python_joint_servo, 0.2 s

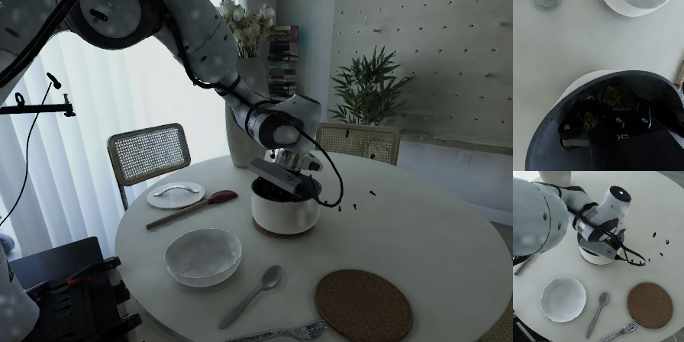R joints -11 41 10 -97 4 127 -26, 624 10 39, -19 18 -97, -32 92 23, 71. Camera 173 -576 487, 52 76 -39, 82 -57 -1
arm.servo_j([-0.200, 0.723, 0.182, -1.690, 0.061, 2.218, -0.454])
arm.gripper.move(0.071)

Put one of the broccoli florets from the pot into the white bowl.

arm.gripper.move(0.030)
